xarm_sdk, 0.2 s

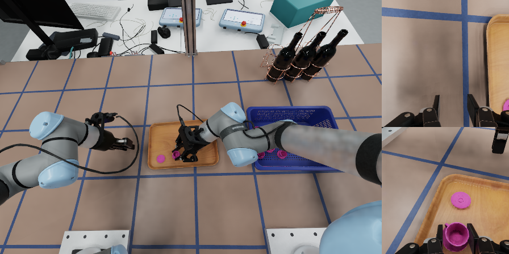R 394 75 35, -25 69 -68, 94 34 0, 34. L 430 282 47, 7 -32 -94, -3 -95 32, 39. Camera 225 -13 697, 41 3 -91, -2 -100 -5
right.set_servo_cartesian([394.4, 75.2, 34.5, -179.9, -47.4, 110.0])
right.set_gripper_position(335)
left.set_servo_cartesian([430.5, 281.7, 47.4, 161.3, -4.2, -0.1])
left.set_gripper_position(376)

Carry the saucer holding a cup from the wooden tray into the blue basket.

right.set_servo_cartesian([394.4, 75.2, 34.6, -179.8, -47.4, 109.9])
right.set_gripper_position(250)
left.set_servo_cartesian([427.9, 360.1, 47.2, 159.7, -8.8, -8.5])
left.set_gripper_position(375)
